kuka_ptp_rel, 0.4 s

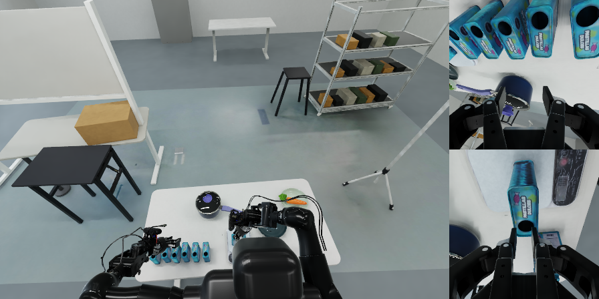R joints 106 1 -31 77 -82 31 20, 334 23 151, 3 30 -95, -100 9 -1, 23. L joints -105 85 57 -102 78 -13 -18, 316 357 176, 48 -39 -79, 29 92 -27, 56. Camera -77 63 1296, 69 0 -73, -3 -100 -3

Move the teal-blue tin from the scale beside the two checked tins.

R: PTP_REL {A1 1.08, A2 -1.90, A3 -0.44, A4 0.44, A5 -5.32, A6 -0.07, A7 5.65}
R: GRIP(56.0)
L: GRIP(56.2)
